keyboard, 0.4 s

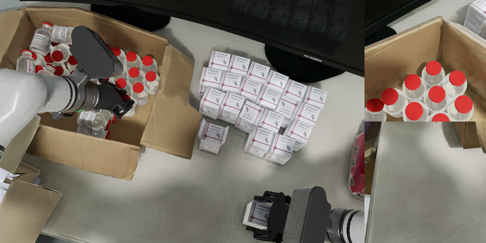R 148 825 66, -54 82 17, 30 0 96, 54. L -120 808 300, 37 88 29, 62 0 -79, 21. Camera 882, 0 96 30, 100 0 0

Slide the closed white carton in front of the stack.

R> x11 L> a2 r81 s8 e4 x4
